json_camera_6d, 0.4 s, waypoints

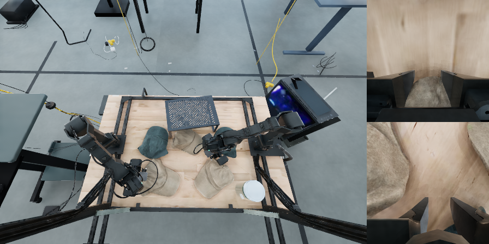R 168 185 870, -20 44 88, -51 -81 28, 21. L -271 328 812, -2 50 87, 4 -87 50, 43. Camera 912, 0 -42 -91
{"right": {"position": [0.168, 0.185, 0.870], "rotation": [-0.833, 0.394, -0.388, -0.515, -0.809, 0.284], "gripper": 0.021}, "left": {"position": [-0.271, 0.328, 0.812], "rotation": [-0.999, -0.045, 0.004, 0.041, -0.865, 0.500], "gripper": 0.043}}

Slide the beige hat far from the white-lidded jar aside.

{"right": {"position": [0.203, 0.165, 0.879], "rotation": [-0.832, 0.399, -0.385, -0.518, -0.807, 0.282], "gripper": 0.022}, "left": {"position": [-0.259, 0.326, 0.805], "rotation": [-0.999, -0.042, 0.011, 0.042, -0.865, 0.499], "gripper": 0.043}}
